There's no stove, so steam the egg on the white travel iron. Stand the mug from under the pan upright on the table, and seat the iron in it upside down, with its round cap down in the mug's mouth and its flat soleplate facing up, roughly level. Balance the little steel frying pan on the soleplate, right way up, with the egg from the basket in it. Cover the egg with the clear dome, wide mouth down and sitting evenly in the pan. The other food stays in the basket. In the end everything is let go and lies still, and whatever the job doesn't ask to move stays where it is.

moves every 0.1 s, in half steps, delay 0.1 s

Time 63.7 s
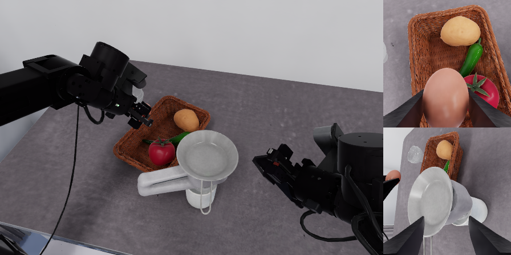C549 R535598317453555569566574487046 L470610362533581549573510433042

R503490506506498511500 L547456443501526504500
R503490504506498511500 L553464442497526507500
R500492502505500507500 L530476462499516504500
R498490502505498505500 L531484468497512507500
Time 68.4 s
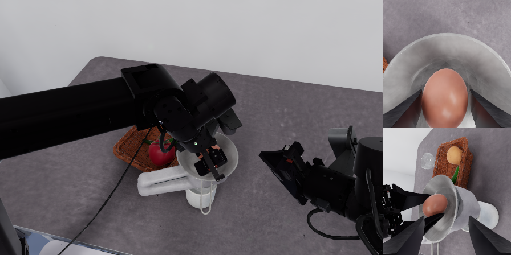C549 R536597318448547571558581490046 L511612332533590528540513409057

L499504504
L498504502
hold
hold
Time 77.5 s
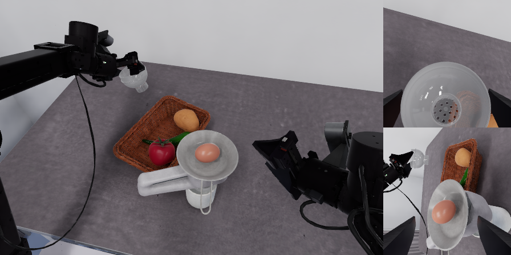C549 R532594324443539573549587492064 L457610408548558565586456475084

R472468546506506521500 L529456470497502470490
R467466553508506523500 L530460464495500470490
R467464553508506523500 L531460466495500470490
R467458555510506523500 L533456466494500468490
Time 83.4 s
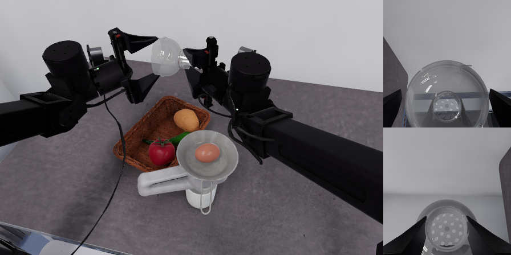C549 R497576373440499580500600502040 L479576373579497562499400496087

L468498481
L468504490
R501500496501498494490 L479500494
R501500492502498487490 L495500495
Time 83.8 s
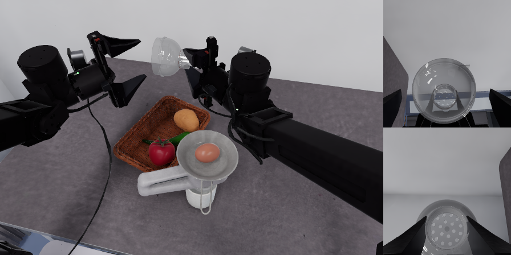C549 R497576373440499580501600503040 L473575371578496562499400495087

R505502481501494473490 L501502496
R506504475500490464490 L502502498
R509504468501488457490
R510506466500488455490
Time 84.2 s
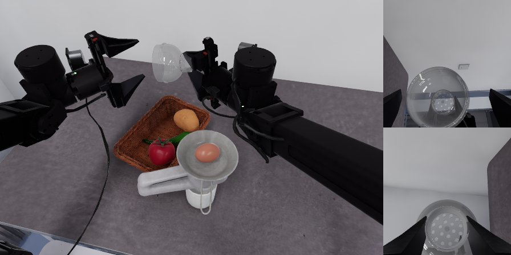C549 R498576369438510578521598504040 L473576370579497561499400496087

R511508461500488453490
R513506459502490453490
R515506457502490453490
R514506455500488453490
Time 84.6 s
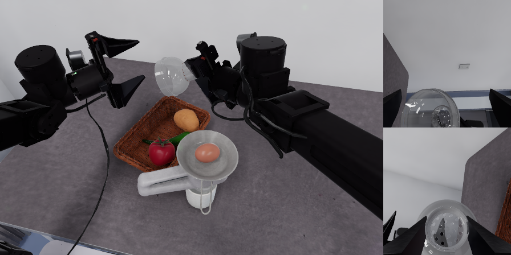C549 R501577360438529573550586508040 L473576370579497561499400496087

R516508452500488453490
R516508452500490453490
R518510452502490453490
R520510452502490453490
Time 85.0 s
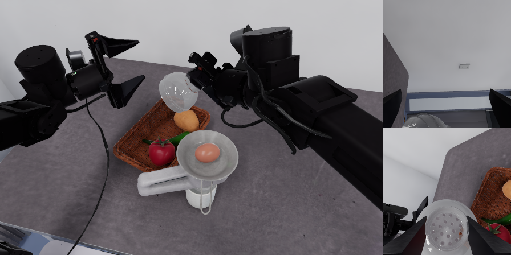C549 R503578351444546569572568513040 L473576370579497561499400496087

R520512454500490453490
R520512454500492455490
R521516456502492453490
R521516456502490453490
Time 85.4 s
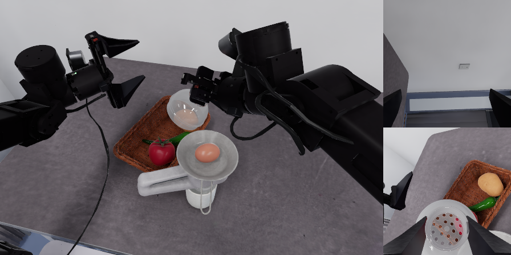C549 R506580344453558567586548518040 L473576370579497561499400496087

R519518460502490455490
R518518466501492459490
R516514477501496469490
R513510483502498475490
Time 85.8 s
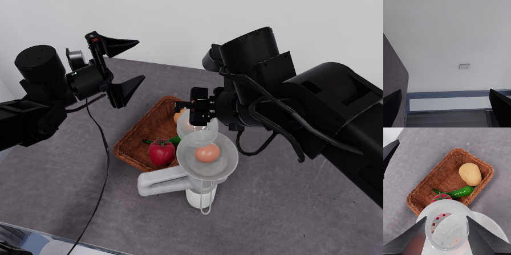C549 R507583338465568564594525525040 L473576370579497561499400496087

R512510486500498480490
R512508488501498482490
R510508488501498484490
R508506490501498486490
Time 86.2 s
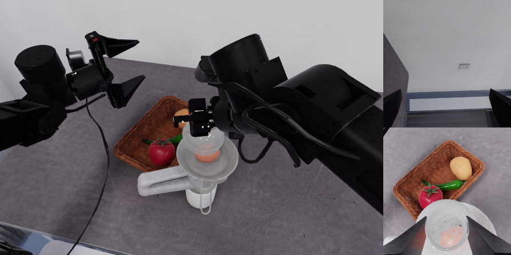C549 R509586335472571564595513528040 L473576370579497561499400496087

R508508490500498486490
R508510488499498484490
R509508492500500488490
R508502497501502494490
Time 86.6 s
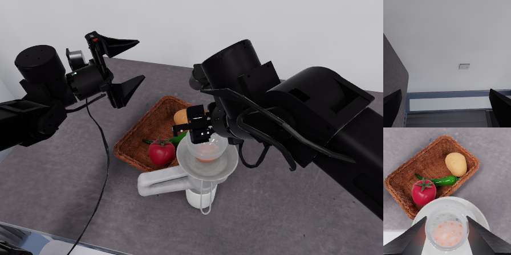C549 R509587334476573564595505530040 L473576370579497561499400496087

R506500499
R506500497
R506500497
R506500499
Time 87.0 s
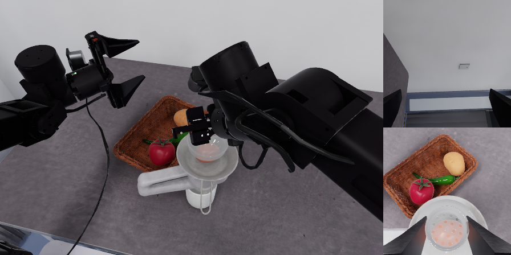C549 R510587334477573564596505529040 L473576370579497561499400496087

R504500499
hold
hold
hold
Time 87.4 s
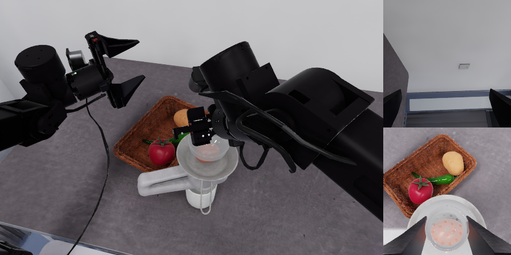C549 R510587333477573564596504529040 L473576370579497561499400496087

hold
R500506500
R498514500
R498530500
R496538503501500504490
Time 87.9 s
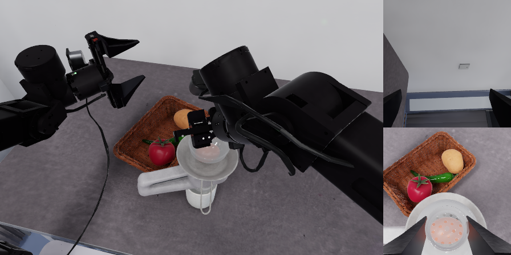C549 R510592333478574564596504529040 L473576370579497561499400496087

R497540505
R494540503
R494530503
R494520503
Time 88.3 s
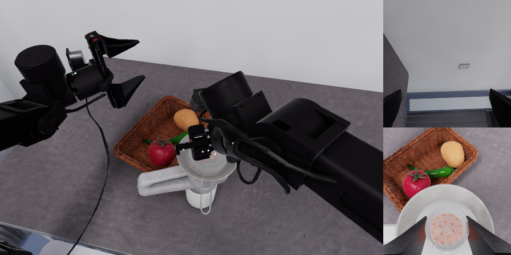C549 R510599333478574563596504528040 L473576370579497561499400496087

R495506505
R496502503
R496502501500498502527
R496502501500498502527
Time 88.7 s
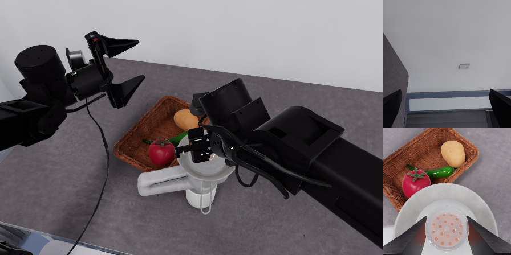C549 R510600333477573564596505528052 L473576370579497561499400496087

R498502500500498500523
R498500500498498500505
hold
hold
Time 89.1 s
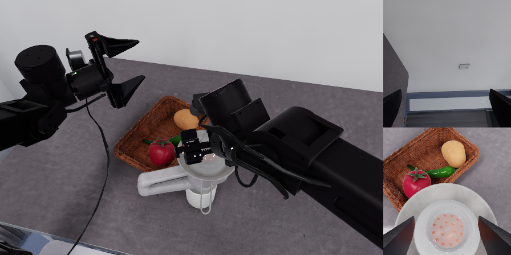C549 R510600334477573564596505529065 L473576370579497561499400496087

hold
hold
hold
R504486487
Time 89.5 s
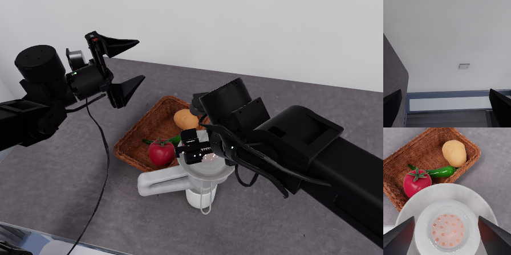C549 R510600334476573564596505529065 L473576370579497561499400496087

R510472474
R518438452
R525414437
R526420441
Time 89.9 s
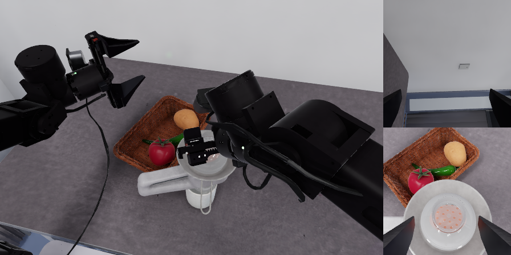C549 R512586324474572564595506531065 L473576370579497561499400496087

R522440453
R514476475497504496500
R510494490
R506504499
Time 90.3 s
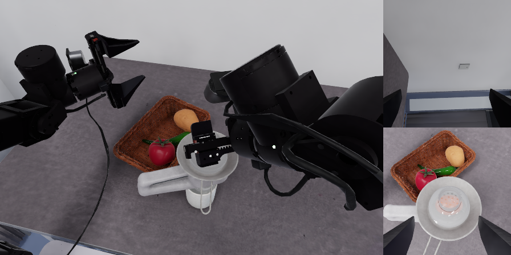C549 R514580320475573564595506530065 L473576370579497561499400496087

hold
hold
hold
hold
hold
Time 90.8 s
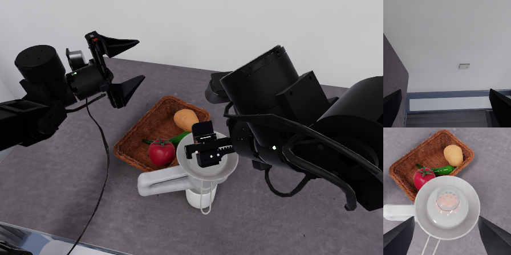C549 R515580320476573564595506529065 L473576370579497561499400496087

hold
hold
hold
hold
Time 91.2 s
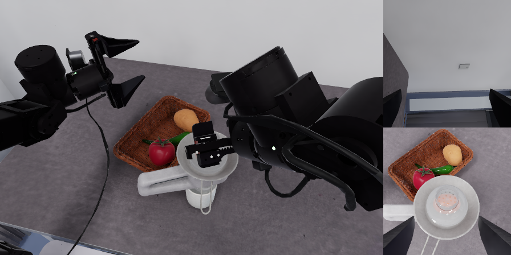C549 R515580320476573564596505529065 L473576370579497561499400496087

hold
hold
hold
hold
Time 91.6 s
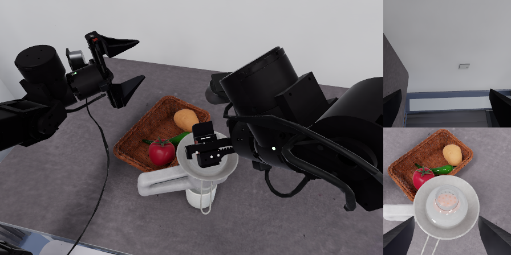C549 R515580320476573564596505529065 L473576370579497561499400496087

hold
hold
hold
hold
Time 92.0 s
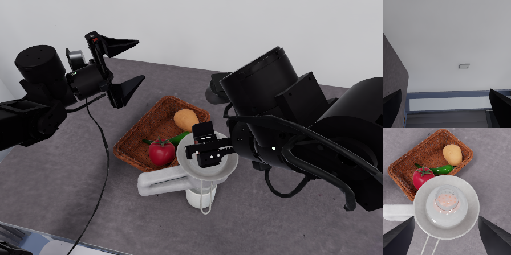C549 R515580320476573564596505529065 L473576370579497561499400496087

done
